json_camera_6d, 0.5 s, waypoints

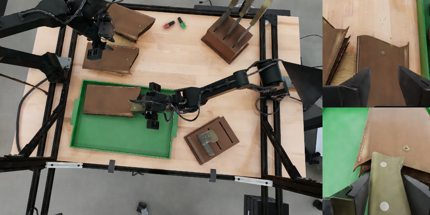R -86 1 925, -81 9 58, 5 -98 21, 33. L -189 -239 868, 48 22 85, -10 97 -20, 28. Camera 967, 1 -20 -98
{"right": {"position": [-0.086, 0.001, 0.925], "rotation": [-0.589, -0.193, -0.784, 0.045, -0.977, 0.207], "gripper": 0.033}, "left": {"position": [-0.189, -0.239, 0.868], "rotation": [0.869, -0.009, -0.495, -0.102, 0.975, -0.198], "gripper": 0.028}}

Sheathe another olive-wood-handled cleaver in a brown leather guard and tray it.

{"right": {"position": [-0.085, 0.003, 0.935], "rotation": [-0.608, -0.193, -0.770, 0.046, -0.977, 0.209], "gripper": 0.045}, "left": {"position": [-0.189, -0.239, 0.868], "rotation": [0.869, -0.009, -0.495, -0.102, 0.975, -0.198], "gripper": 0.028}}
